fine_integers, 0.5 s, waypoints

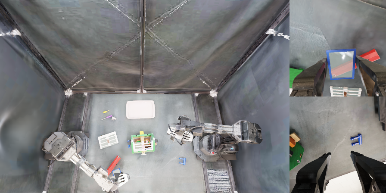R 7 -229 155, -18 -4 -98, -38 -92 11, 35. L -202 144 79, 13 -7 -99, -34 94 -11, 49. Camera -208 8 1243, 44 -2 -90, 0 -100 3
654,-22875,15512,29930,-6125,-2527,3473,-20174,14353,7853,-5254,29737,-1446,4932

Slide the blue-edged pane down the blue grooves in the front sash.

-901,-19787,15064,25744,-13234,-5150,3510,-14753,-4084,9498,908,26213,-3463,638
